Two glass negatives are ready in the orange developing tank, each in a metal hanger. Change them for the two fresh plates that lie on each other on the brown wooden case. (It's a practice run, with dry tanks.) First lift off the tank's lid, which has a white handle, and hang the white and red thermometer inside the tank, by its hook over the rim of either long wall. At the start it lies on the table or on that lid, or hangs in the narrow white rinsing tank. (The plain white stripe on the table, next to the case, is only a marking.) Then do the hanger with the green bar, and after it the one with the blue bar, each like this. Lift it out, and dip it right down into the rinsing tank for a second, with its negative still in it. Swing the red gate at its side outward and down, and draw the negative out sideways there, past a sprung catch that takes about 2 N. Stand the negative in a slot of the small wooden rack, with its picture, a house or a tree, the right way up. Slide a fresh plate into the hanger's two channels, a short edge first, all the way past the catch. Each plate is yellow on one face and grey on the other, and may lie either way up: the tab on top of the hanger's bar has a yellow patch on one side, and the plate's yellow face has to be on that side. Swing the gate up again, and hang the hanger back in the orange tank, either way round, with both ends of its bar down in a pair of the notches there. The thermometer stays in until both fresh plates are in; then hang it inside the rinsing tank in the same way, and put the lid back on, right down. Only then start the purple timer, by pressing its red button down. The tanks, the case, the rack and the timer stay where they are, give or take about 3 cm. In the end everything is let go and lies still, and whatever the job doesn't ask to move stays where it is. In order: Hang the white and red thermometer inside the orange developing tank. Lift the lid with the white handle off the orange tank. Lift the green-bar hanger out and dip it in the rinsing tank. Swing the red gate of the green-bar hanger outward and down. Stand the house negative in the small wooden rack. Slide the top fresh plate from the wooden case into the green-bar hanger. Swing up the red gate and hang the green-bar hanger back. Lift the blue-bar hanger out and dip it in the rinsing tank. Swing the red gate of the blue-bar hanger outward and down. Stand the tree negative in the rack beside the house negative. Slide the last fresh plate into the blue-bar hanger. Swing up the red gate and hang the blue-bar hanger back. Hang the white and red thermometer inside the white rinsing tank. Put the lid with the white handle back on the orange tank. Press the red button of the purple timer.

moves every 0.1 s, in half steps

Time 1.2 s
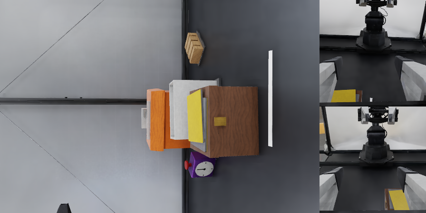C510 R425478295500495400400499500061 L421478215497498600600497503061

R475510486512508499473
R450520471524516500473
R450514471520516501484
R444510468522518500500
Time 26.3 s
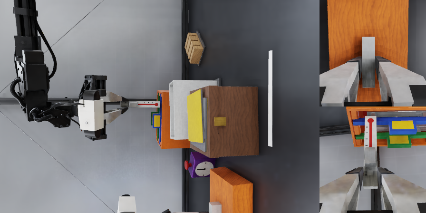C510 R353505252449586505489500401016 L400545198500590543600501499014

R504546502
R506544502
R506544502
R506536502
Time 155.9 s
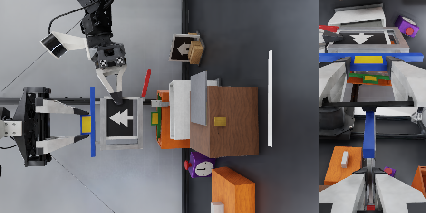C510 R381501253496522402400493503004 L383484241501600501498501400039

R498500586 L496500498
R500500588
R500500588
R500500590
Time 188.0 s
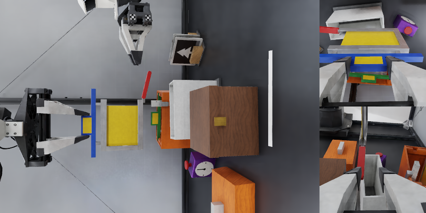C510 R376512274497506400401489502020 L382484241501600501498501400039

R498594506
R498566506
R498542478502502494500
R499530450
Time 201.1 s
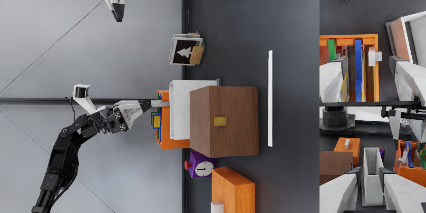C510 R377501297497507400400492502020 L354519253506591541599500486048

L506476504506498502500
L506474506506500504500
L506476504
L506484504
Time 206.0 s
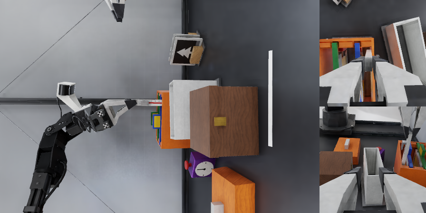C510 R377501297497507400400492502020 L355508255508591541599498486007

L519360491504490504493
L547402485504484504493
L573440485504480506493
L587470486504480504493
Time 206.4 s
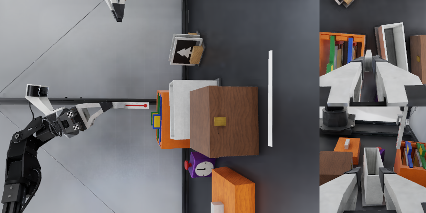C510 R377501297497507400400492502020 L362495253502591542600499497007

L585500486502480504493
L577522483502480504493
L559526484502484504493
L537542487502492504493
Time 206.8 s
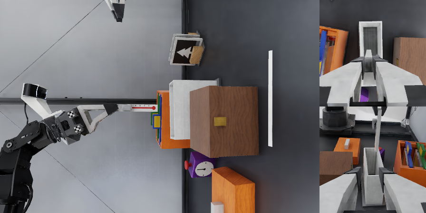C510 R377501297497507400400492502020 L374499251497591542600500507007

L518556493
L508564493
L506542494
L508536497
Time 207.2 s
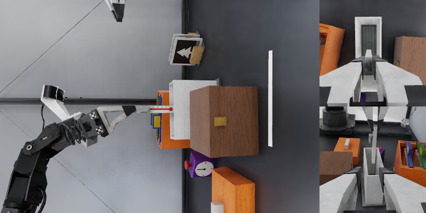C510 R377501297497507400400492502020 L375509250495591542600501509007

L512536499
L512536499
L514534499
L512530499
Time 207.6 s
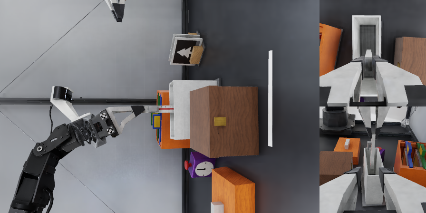C510 R377501297497507400400492502020 L376513250495590543600501510007

L510528499
L510528499
L508530497
L510530497
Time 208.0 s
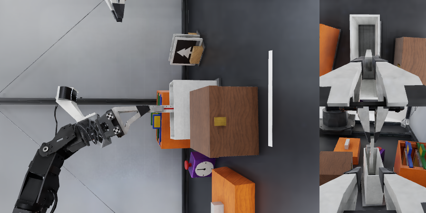C510 R377501297497507400400492502020 L376516250494590543600502510007

L510528497
L508520499
L508516497
L508514497
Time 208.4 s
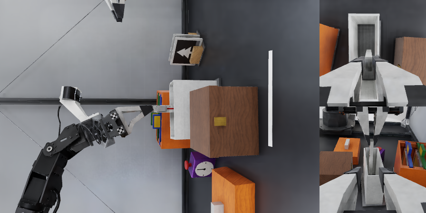C510 R377501297497507400400492502020 L376517250494590543600502510007

L508514497
L506512498
L506512498
L506508498
L504506500
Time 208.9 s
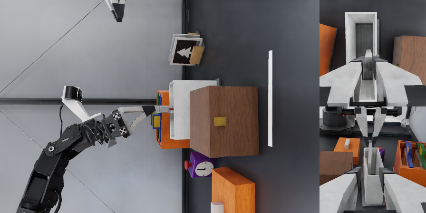C510 R377501297497507400400492502020 L377519250495590543600501509007

hold
hold
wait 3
L502506500
L504510498500500498493
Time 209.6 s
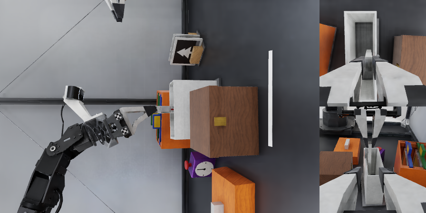C510 R377501297497507400400492502020 L378520250495591542600501509007

L504516500
L500518500
L500518500
L500516500
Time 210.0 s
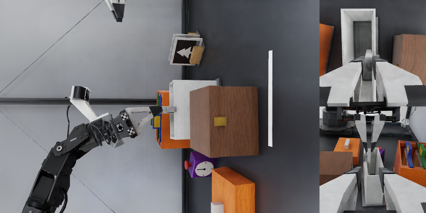C510 R377501297497507400400492502020 L378523250496591542600501509007

L500516500
L500518500
L500514500
L498508500
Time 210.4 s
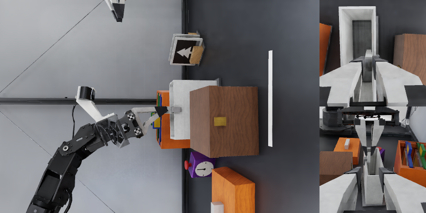C510 R377501297497507400400492502020 L378526250496591542600501509007

hold
hold
hold
L500498502500498500521
L498502498500498500521
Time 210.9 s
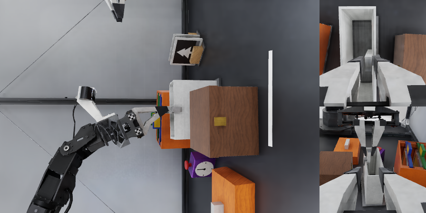C510 R377501297497507400400492502020 L378526250496591542600501509018

L498500500500498500516
hold
hold
hold
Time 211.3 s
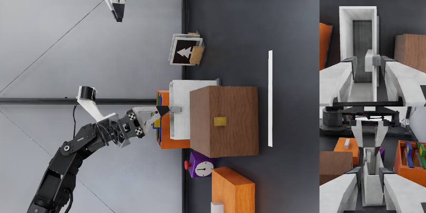C510 R377501297497507400400492502020 L378526250495591542600501509027

hold
L502450500
L500402500
L510388471502504502500
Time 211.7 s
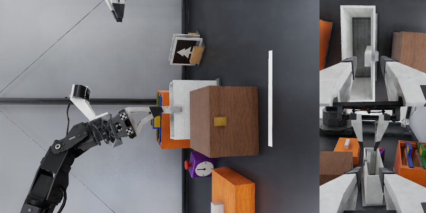C510 R377501297497507400400492502020 L378522249497592539600500510027

L524390442506506504500
L531430426506506502500
L530466418504504502500
L528488416502504502500
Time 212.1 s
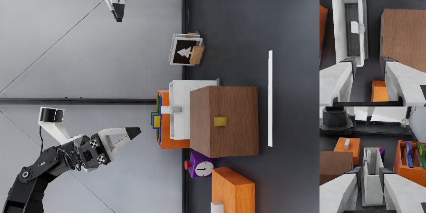C510 R377501297497507400400492502020 L385510237498591541600500506027

L518494441
L518496441
L519496432504502500500
L525496422504504500500
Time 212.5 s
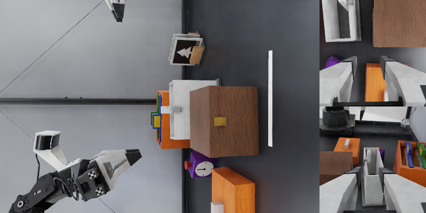C510 R377501297497507400400492502020 L389509226499591542600500503027

L516498443
L518502443
L523504434500502500500
L527506422500504500500
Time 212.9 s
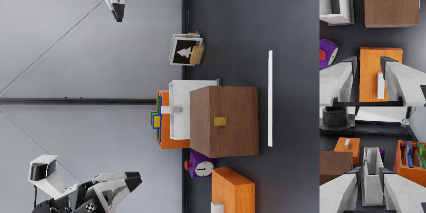C510 R377501297497507400400492502020 L393509216499590543600500502027

L520504442
L518518445
L520534440500502500500
L525542432
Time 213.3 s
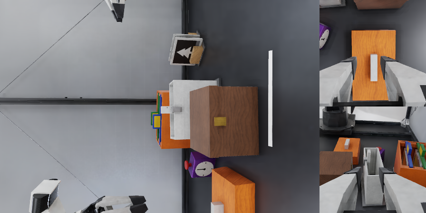C510 R377501297497507400400492502020 L398512205500590543600501499027

L515530453
L508546471
L505566482500502498500
L505578482
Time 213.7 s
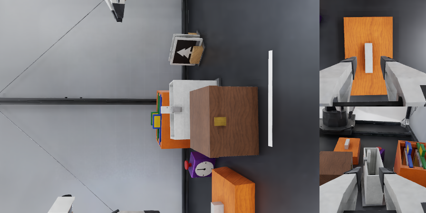C510 R377501297497507400400492502020 L400520200500590544600501498027

L501562486
L499556492
L500554494
L498552496
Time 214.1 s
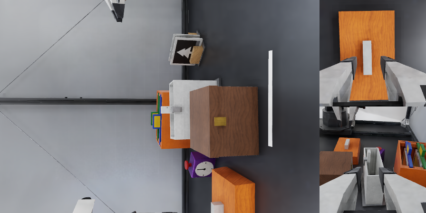C510 R377501297497507400400492502020 L401528199500590545600501498027

L498546496
L498540496
L498534494
L498530496
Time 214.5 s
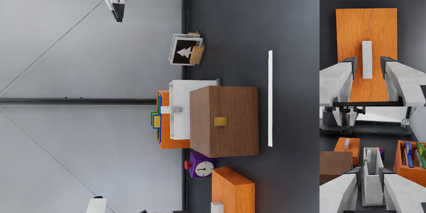C510 R377501297497507400400492502020 L400533199500589545600501498027

L500528494
L498528494
L498528494
L498524494
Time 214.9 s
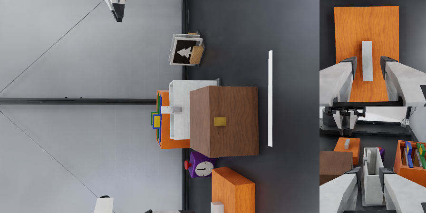C510 R377501297497507400400492502020 L400536199500589545600501498027

L500516494
L500512494
L500512494
L500512494
L500510494
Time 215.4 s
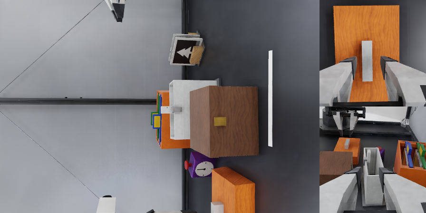C510 R377501297497507400400492502020 L400537199500590544600500498027

L500508494
L500504498
hold
hold
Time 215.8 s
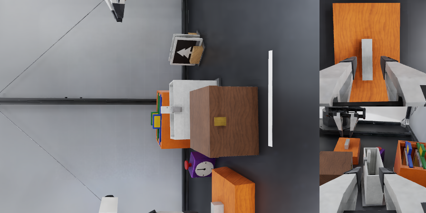C510 R377501297497507400400492502020 L400538198501590544600500499027

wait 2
L498512500
L498524498
L496528500
L496526500
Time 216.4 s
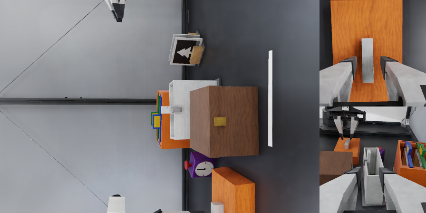C510 R377501297497507400400492502020 L400541198501590543600500498027

L498522500
L500512500
L500512498
L500514500
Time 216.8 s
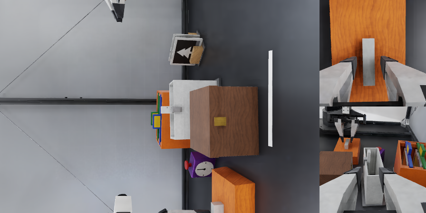C510 R377501297497507400400492502020 L400544198501590544600500498027

L500518498498498500500
L500516500
L502510500
L502506500
